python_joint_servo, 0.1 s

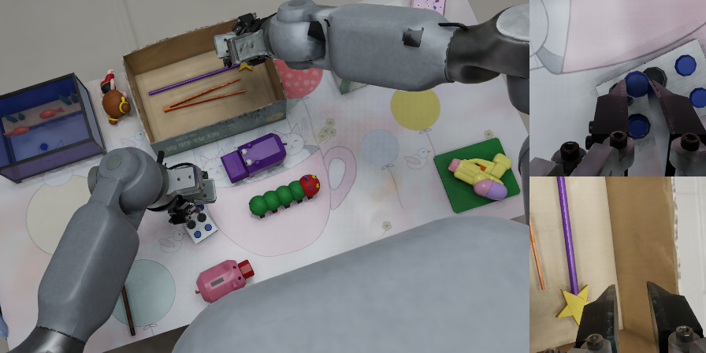R joints -2 61 -66 67 13 -23 -18, 615 -64 143, 46 27 -84, 87 2 49, 20. L joints 48 -64 14 -83 40 17 68, 336 96 57, -5 -26 -97, -98 18 0, 14. Camera 99 33 1221, 21 -7 -97, -31 -95 0
right.servo_j([-0.043, 1.072, -1.147, 1.165, 0.229, -0.403, -0.307])
right.gripper.move(0.020)
left.servo_j([0.830, -1.121, 0.244, -1.452, 0.691, 0.294, 1.191])
left.gripper.move(0.014)

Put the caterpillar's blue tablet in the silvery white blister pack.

left.servo_j([0.806, -1.096, 0.265, -1.450, 0.653, 0.293, 1.181])
left.gripper.move(0.000)
